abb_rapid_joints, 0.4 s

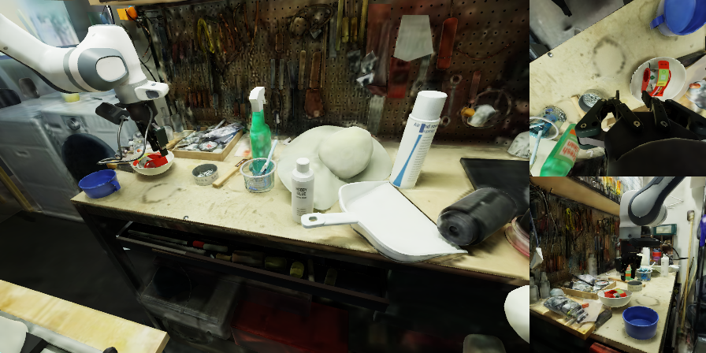R joints -4 4 -2 -130 -2 138 21, 538 -60 104, 6 -2 -100, 44 90 1, 54. Camera -18 -596 434, 79 27 -55, 28 -96 -7
MoveAbsJ [-3.6,4.5,-2.1,-130.1,-2.2,138.4,20.5], vmax, fine, tool0;
g_MoveTo 54.2;

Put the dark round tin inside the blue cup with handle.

MoveAbsJ [-8.4,11.2,-5.6,-123.6,-0.4,136.4,13.8], vmax, fine, tool0;
g_MoveTo 44.7;
